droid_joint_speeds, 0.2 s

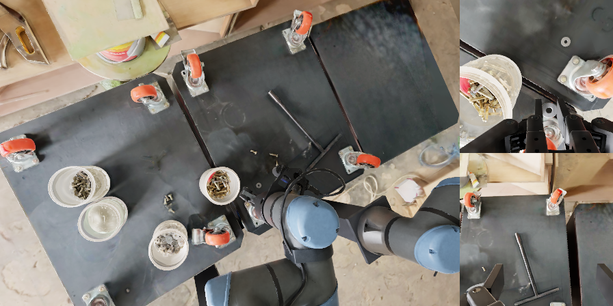R joints -72 -53 -112 -76 82 16, 370 -339 561, 50 2 -86, -1 -100 -3, 88. L joints -107 -87 -141 -42 90 39, 285 56 166, 0 0 -100, -84 -55 0, 17. Camera 456 212 829, -3 -23 -97, -43 -87 22

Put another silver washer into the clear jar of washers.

[0.00, 0.00, 0.00, 0.00, 0.00, 0.00, 0.00, 0.58, 0.65, -0.05, -0.61, 0.00, 0.17, 1.00]
